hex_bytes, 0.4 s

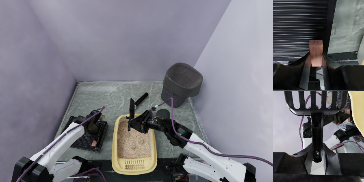R -13 554 228, -85 34 39, 20 91 -35, 22. L -252 773 203, 1 100 10, 99 1 -14, 25. Camera 858, 2 78 63, 100 -3 0

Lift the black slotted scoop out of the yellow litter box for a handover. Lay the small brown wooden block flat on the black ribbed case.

8217D784B8A084D887FFF7D87F788580C7F1800FFF
